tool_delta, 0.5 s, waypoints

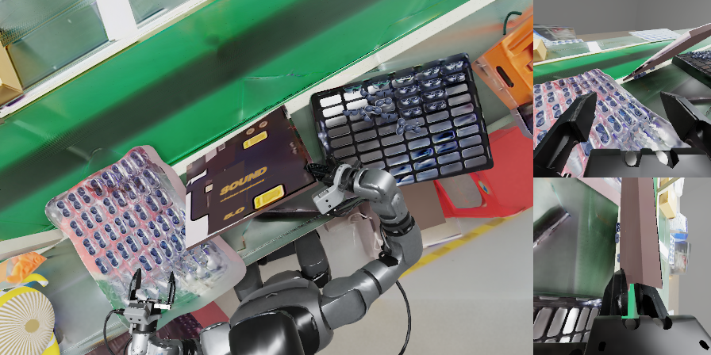R 75 784 24, -75 63 20, -41 -68 61, 10. L -307 829 -238, 8 24 97, 100 -4 -7, 80. Camera 1032, -3 100 1, 100 3 0

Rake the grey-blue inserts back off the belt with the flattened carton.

R523461446504504500490 L500500500
